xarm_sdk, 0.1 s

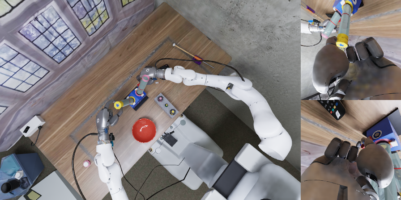R 643 -106 81, 7 33 -94, -100 1 -7, 6, tips -40 -154 231, -40 -166 230, -17 -140 135, 2 -140 134, 18 -144 125. L 605 115 257, 0 -76 -66, 100 2 -3, 39, tips -62 141 229, -62 192 229, -28 144 137, -6 147 132, 11 152 128. Camera 395 82 1123, 11 -13 -98, -74 -68 0
right.set_servo_cartesian([643.3, -105.8, 80.8, -175.6, 19.6, -89.4])
right.set_gripper_position(51)
right.move_thumb(-39.9, -154.0, 230.7)
right.move_index(-40.0, -166.4, 229.9)
right.move_middle(-16.7, -140.0, 135.4)
right.move_ring(2.3, -140.3, 134.5)
right.move_little(17.9, -144.5, 124.8)
left.set_servo_cartesian([605.2, 114.9, 257.1, -177.3, 49.0, 93.3])
left.set_gripper_position(347)
left.move_thumb(-61.6, 141.4, 228.7)
left.move_index(-62.2, 192.4, 228.9)
left.move_middle(-27.5, 143.7, 136.6)
left.move_ring(-6.1, 147.5, 132.2)
left.move_little(11.2, 151.9, 127.9)

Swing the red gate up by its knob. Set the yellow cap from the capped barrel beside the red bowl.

right.set_servo_cartesian([642.0, -114.2, 80.9, -175.7, 19.8, -89.3])
right.set_gripper_position(50)
right.move_thumb(-40.1, -153.6, 230.9)
right.move_index(-40.1, -166.9, 230.2)
left.set_servo_cartesian([607.2, 122.5, 272.7, -178.1, 48.9, 92.8])
left.set_gripper_position(0)
